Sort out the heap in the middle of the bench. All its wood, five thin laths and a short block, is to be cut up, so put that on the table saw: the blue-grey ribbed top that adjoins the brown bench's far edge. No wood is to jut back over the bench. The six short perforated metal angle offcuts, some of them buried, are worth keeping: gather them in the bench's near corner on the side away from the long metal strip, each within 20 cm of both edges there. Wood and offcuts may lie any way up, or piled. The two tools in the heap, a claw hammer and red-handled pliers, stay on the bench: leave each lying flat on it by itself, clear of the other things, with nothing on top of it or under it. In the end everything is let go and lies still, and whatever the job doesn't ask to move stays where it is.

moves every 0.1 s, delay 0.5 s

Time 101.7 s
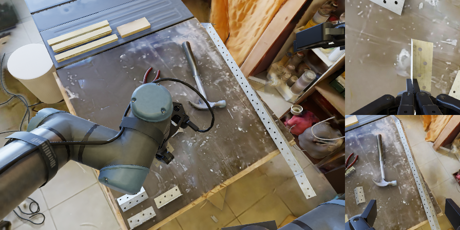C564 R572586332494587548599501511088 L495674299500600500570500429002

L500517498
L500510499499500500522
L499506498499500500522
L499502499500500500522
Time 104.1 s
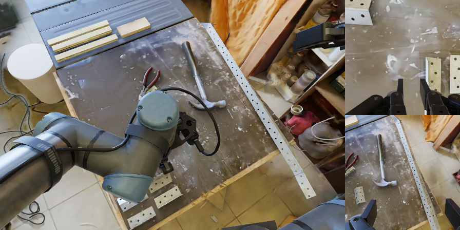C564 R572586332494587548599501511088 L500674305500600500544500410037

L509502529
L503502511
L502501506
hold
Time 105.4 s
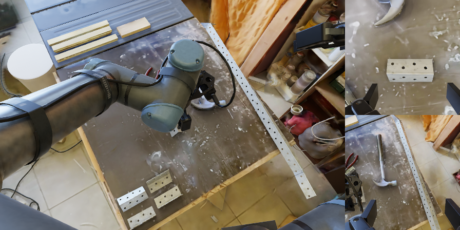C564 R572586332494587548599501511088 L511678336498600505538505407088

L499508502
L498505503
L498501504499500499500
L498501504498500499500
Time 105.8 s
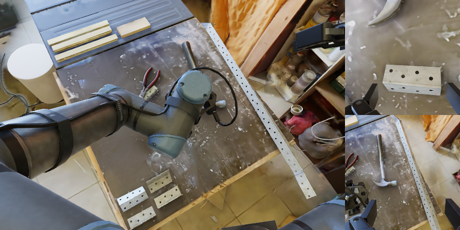C564 R572586332494587548599501511088 L511689336493598518537520409088

L499502503495500498500
L499503501493500498500
L500504501491500497500
L500504500491500496500
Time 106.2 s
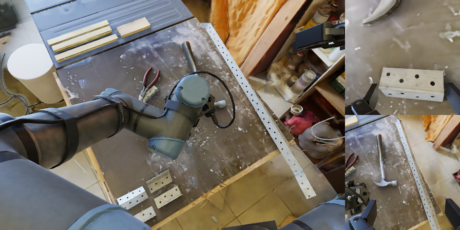C564 R572586332494587548599501511088 L511691336493598518537520409088

L500504500491500496500
L500503500492500496500
L500502501495500498460
L500502501498500499460
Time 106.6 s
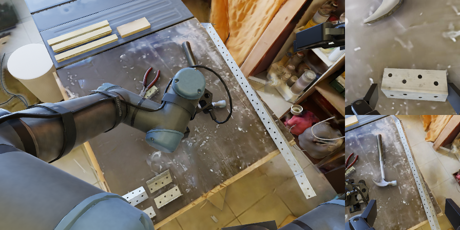C564 R572586332494587548599501511088 L511692337495599512537513408088

L500501500499500500460
L499499500500500500460
L500495501500500500460
L499491500500500500460
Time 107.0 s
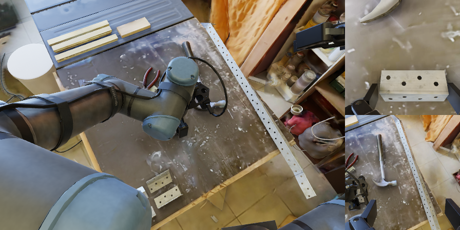C564 R572586332494587548599501511088 L511693337500600501537501407088

L500481500
L500474501
L500467502
L500466501
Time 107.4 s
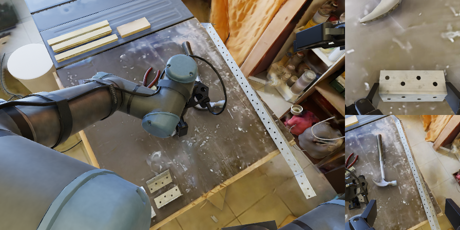C564 R572586332494587548599501511088 L511693336500600500538500407084

L500473501
L500481501
L500492501
L500495501
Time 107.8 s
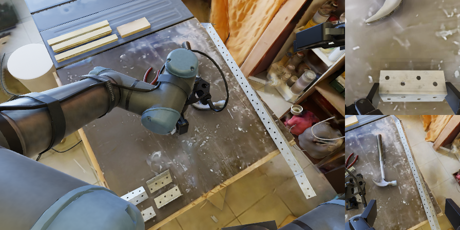C564 R572586332494587548599501511088 L511685336500600500538500407084

L500498501
L500498501
hold
hold
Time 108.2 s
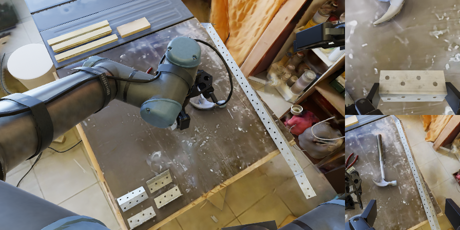C564 R572586332494587548599501511088 L511678336500600500538500407084

hold
L496500495500497500490
L492500490500494500490
L480501475500482500490
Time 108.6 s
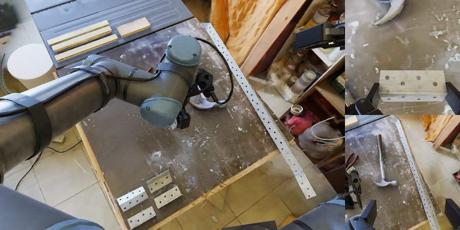C564 R572586332494587548599501511088 L511677336500600500538500407084

L472501465500473500490
L462500452500458500490
L459500448500451500490
L457500446500444500490
L459501448500444500490
L458500447500443500490
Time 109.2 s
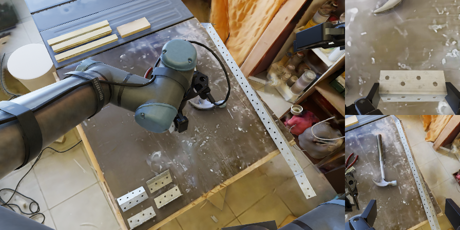C564 R572586332494587548599501511088 L507677331500600500549500413084

L458500446500443500490
L460508450500449500490
L464518454499454500490
L475527468500467500490
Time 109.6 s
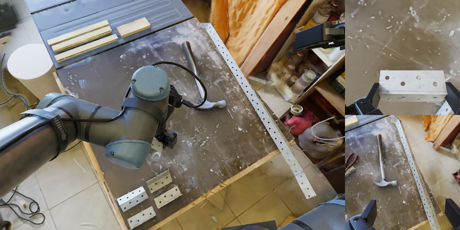C564 R572586332494587548599501511088 L490677311500600500594500466084

L485530479500475500490
L495528492500489500490
L497525495499495500490
L499518499
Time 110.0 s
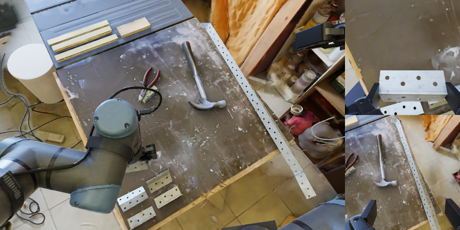C564 R572586332494587548599501511088 L476680293500600500595500530084

L499516498
L500509499500500500514
L500505498500500500505
L500501499500500500505
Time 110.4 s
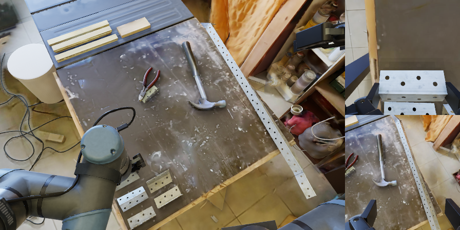C564 R572586332494587548599501511088 L472689288500600500587500549084

L500501498
hold
hold
hold
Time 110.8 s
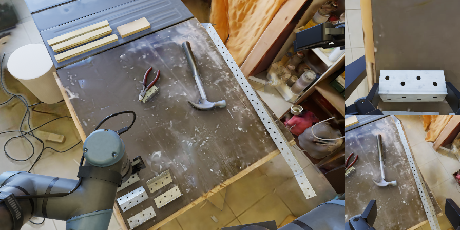C564 R572586332494587548599501511088 L472692288500600500587500550084

hold
L500493500500501500500
L500484500500502500500
L501463504500507500500
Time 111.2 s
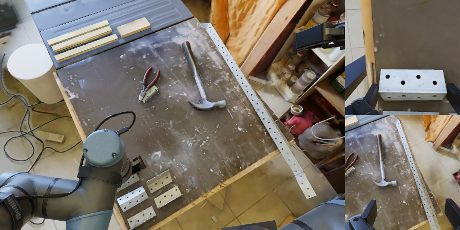C564 R572586332494587548599501511088 L472693287500600500587500550088

L502448509500510499500
L505451531500515499500
L507466550500516499500
L510486571500519499470
L511495577500521499470
L512502581499523499470
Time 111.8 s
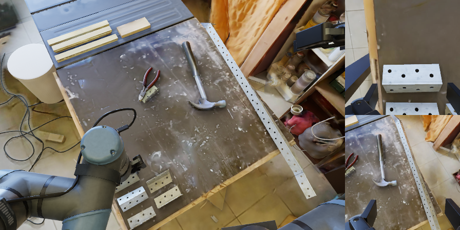C564 R572586332494587548599501511088 L472682288500600500590500543088

L512502581499523499487
L512501580499523499500
L512501580500523499500
L511502580499522499500
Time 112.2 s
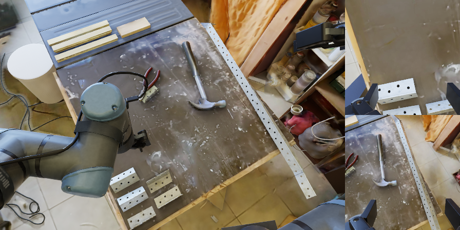C564 R572586332494587548599501511088 L476674310502600500597498522071

L511502581499521499500
L511502575499517500500
L510502570500515500500
L507502550499509500500
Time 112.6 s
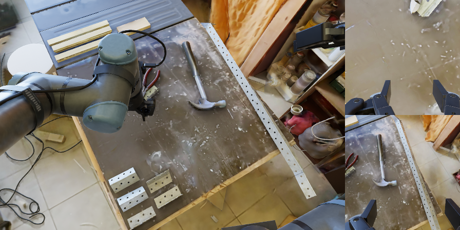C564 R572586332494587548599501511088 L479674335503600499600497497058

L505502535499506500500
L502501514
L500501506
hold
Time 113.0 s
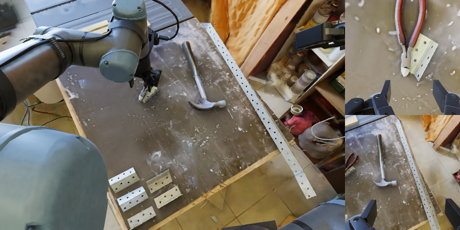C564 R572586332494587548599501511088 L484674366503600497596497471058

hold
hold
hold
L500506501
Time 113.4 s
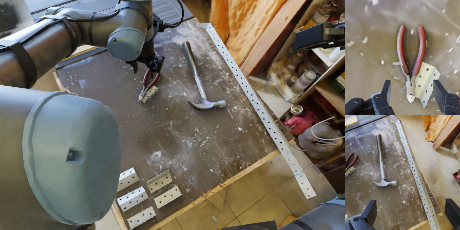C564 R572586332494587548599501511088 L485675375503600496594496466058

L500512500
L501527500
L501537498
L501538499
L501532498
L501522499
L501517498
L501509499
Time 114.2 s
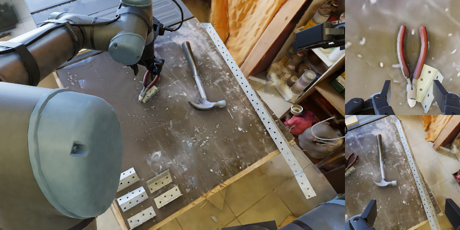C564 R572586332494587548599501511088 L485680375503600497594496466058

L501505499
L501502499500500500460
L501502499500500500460
L500502500500500500460
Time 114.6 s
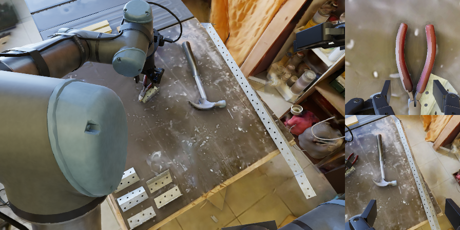C564 R572586332494587548599501511088 L486691375503600497594496466058

L500501500500500500460
L500501500500500500460
L500501500500500500460
L500497500
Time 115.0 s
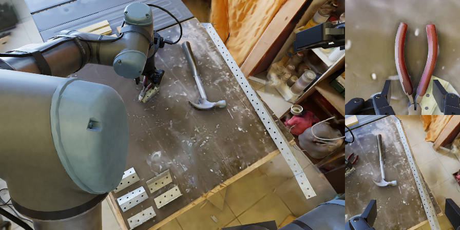C564 R572586332494587548599501511088 L486692374503600497594496466041

L500493500
L500482499
L500473501
L500465501
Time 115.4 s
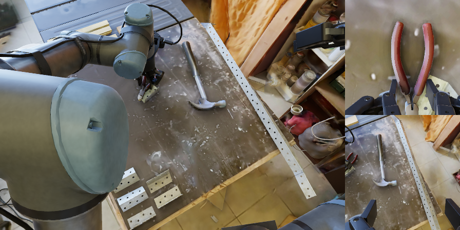C564 R572586332494587548599501511088 L486692375503600497594497466040

L500465502
L500471502
L500480502
L500490501
L500494501
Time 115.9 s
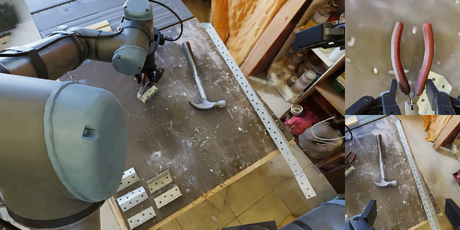C564 R572586332494587548599501511088 L486685374502600496594496466040

L500496501
L500497501
L500497501
hold
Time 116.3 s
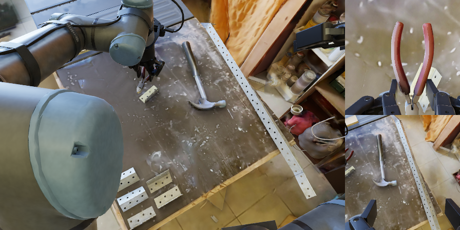C564 R572586332494587548599501511088 L486678374502600496594496466040

hold
hold
hold
L493500503
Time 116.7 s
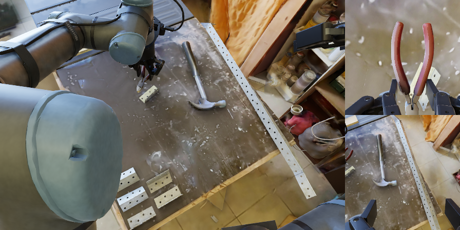C564 R572586332494587548599501511088 L486677374502600496594496466040

L486499506
L469504514501500501490
L458509519502500502490
L460522518503500502490
L471532512
L487535505
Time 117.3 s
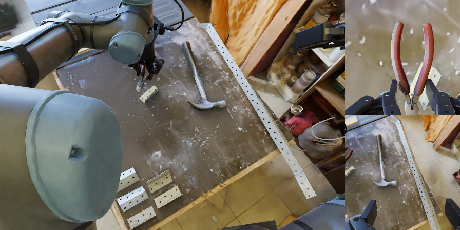C564 R572586332494587548599501511088 L484677375503600497594497466040

L493530502
L499522499
L499519498
L500512499500500500522
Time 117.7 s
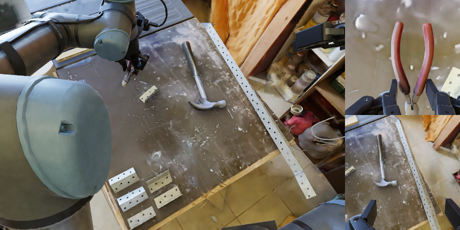C564 R572586332494587548599501511088 L471682381501600500594499466040

L500508499500500500522
L500504499500500500522
L500503498499500500516
L500503498
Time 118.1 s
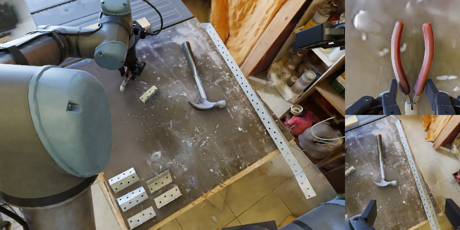C564 R572586332494587548599501511088 L470690382501600500594499466040

L500502498
hold
hold
hold
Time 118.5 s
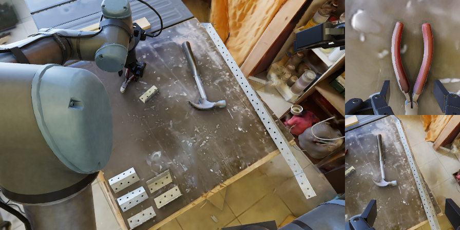C564 R572586332494587548599501511088 L470691382501600501594500466061

hold
L500492500500502500500
L500484500500503500500
L502460499500508501500
L505443497500512501500
L522445483500517500500
L538460470500519500500
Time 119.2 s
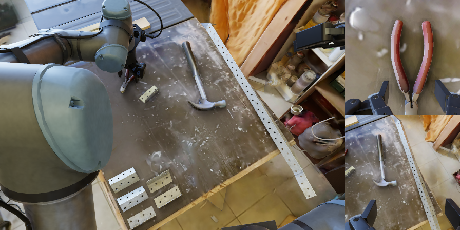C564 R572586332494587548599501511088 L469692382501600500594499466062

L552482459500519500462
L553493457500518500462
L541501466500512500463
L528499477501507500480
